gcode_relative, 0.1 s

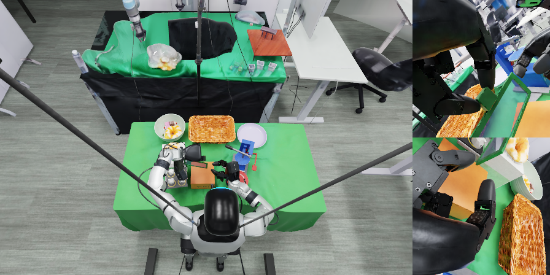R 322 16 183, 17 98 -3, 95 -17 -26, 28, tips -3 69 125, 2 105 125, -40 49 63. L 347 105 229, 34 -6 -94, 15 99 -1, 20, tips -13 -73 122, -11 -103 121, -51 -47 58. Camera -164 47 1265, 53 1 -85, 3 -100 1

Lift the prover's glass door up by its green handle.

T1 G91 G1 X0.0 Y0.0 Z0.0 A0.0 B0.0 C0.0 S32.4
T2 G91 G1 X0.0 Y0.0 Z0.0 A0.0 B0.0 C0.0 S3.3
